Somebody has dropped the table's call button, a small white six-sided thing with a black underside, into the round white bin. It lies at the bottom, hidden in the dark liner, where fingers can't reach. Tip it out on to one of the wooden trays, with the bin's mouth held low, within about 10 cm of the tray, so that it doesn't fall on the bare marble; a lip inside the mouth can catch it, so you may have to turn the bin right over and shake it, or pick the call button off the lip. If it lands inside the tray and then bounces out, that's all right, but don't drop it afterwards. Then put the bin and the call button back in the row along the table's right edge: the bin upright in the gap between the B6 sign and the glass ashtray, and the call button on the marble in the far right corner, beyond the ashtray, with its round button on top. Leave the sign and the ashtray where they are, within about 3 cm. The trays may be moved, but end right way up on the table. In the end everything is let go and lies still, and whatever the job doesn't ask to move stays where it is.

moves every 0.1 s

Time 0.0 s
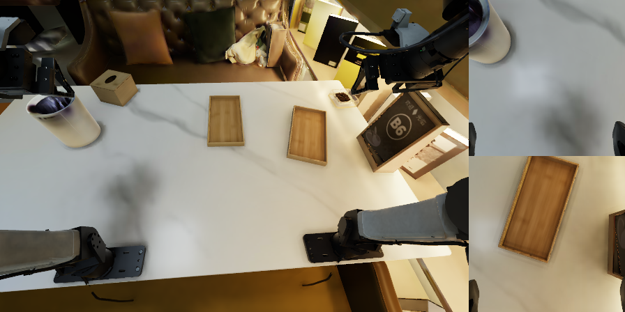C555 R581565345491589545599506509098 L406565336493588547599501512098

L493507511500496501462
L486514523501492502462
L485516525500491502479
L481518531502487503500
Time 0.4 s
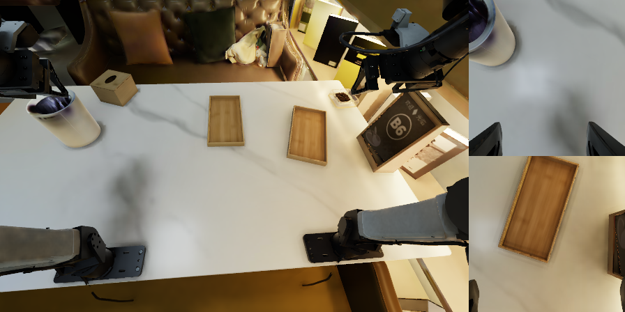C555 R581565345491589545599506509098 L403568341490588546598502518061

L479516535504485504500
L480513532505486504500
L478514534506484504500
L476515536507482505500
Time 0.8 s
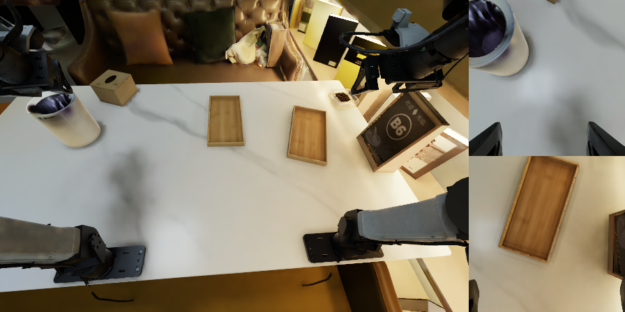C555 R581565345491589545599506509098 L396573350481586547595505530061

L478514533507483504500
L476516536509482504500
L475517537510480505500
L479514531509483504500
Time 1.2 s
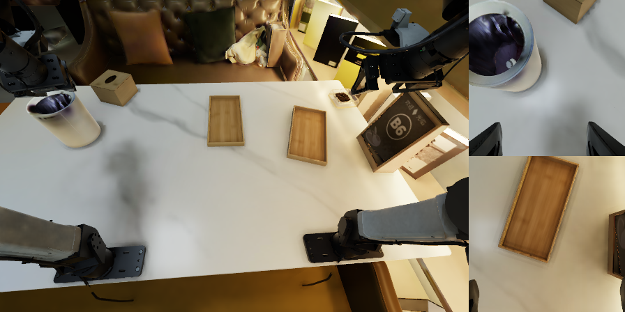C555 R581565345491589545599506509098 L389579360471583548589505545061

L479514532510482504500
L479513530511482504500
L481512527510483504500
L484512524509484504500
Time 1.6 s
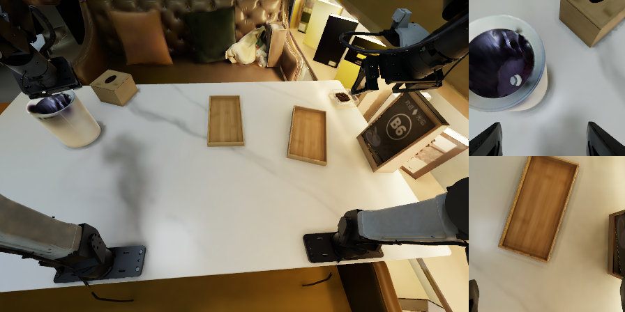C555 R581565345491589545599506509098 L384584368461578549581504558061

L486509521509486504500
L487508518508487503500
L489506514507490503500
L491506512505491503500
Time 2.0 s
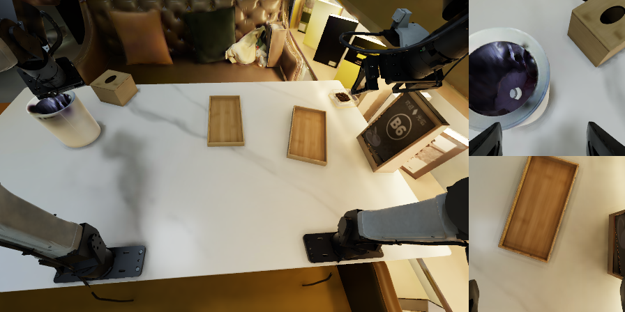C555 R581565345491589545599506509098 L380585373455574549575501566061

L493507510504492502500
L495506508503494502500
L496506506502495502500
L497504503502497502500
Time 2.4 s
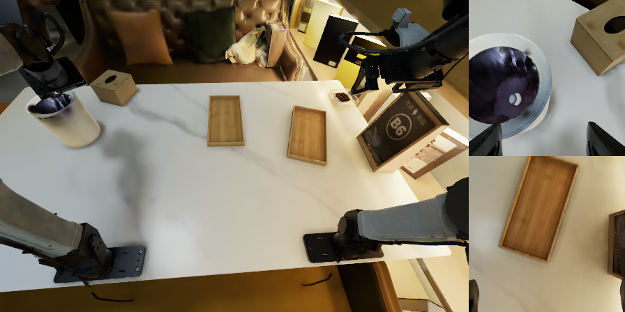C555 R581565345491589545599506509098 L378586374452573550572500569061

L498500501
L499495498501499501500
L499494498
L499494498
L499494498
L499494498
L499494498
L499495498
L499494498
L499495498
L499495498
L499495498
L499495498
L499495498
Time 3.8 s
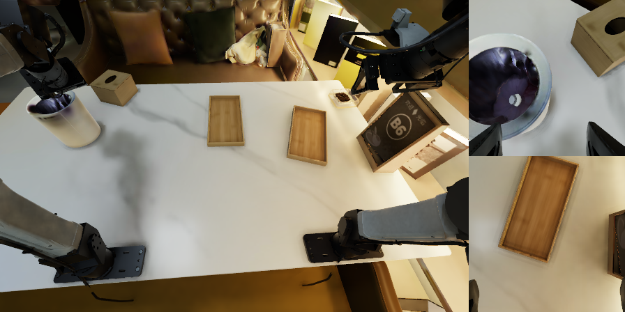C555 R581565345491589545599506509098 L378586374452572550572500570061

L500495498
L500495499
L500495499
L501496499
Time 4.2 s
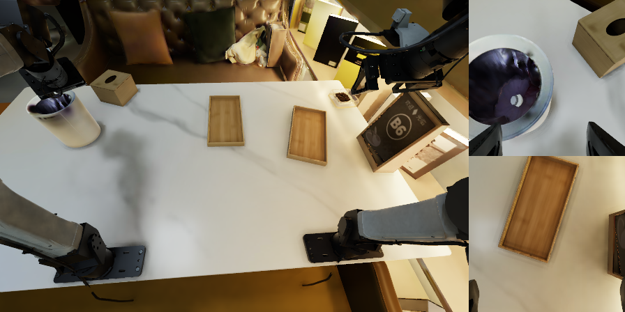C555 R581565345491589545599506509098 L378586374451572549571500570061

L491501509502499500500
L482507519503498501500
L475515528503498500500
L471525536
L474526532
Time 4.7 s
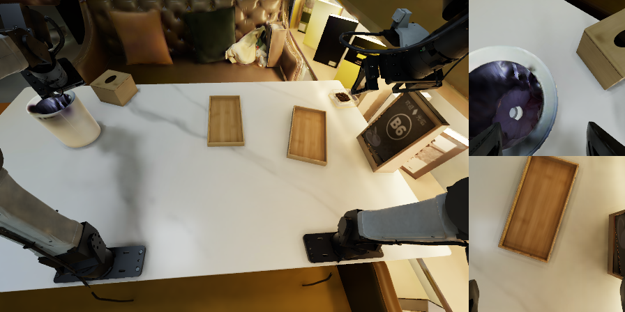C555 R581565345491589545599506509098 L372590379449572548569500573061

L478527531
L480522531503503500500
L482517529503503500500
L484518526502503500500
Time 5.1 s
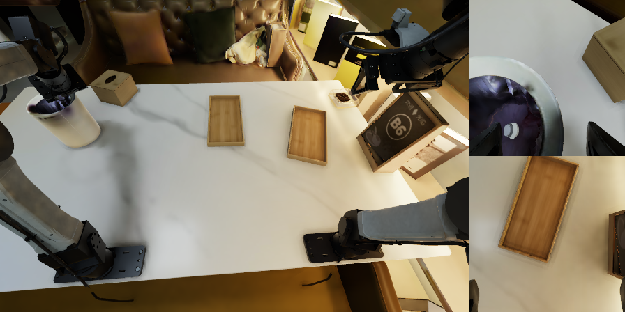C555 R581565345491589545599506509098 L367597385449572548568499573061

L486518524502503500500
L487517522502504500500
L488518520502504500500
L489516518501503500500
